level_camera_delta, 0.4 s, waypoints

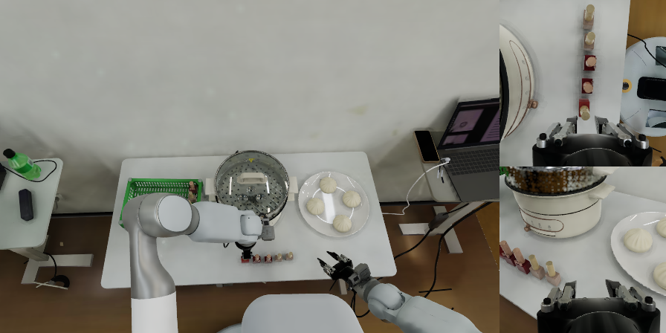R 296 1217 298, -40 67 62, 84 0 54, 44. L 1 1234 312, 0 100 -1, 9 0 -100, 29. Camera 1348, 1 87 49, 100 -1 0

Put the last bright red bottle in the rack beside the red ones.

R500500500500500500501 L499579501500498500518
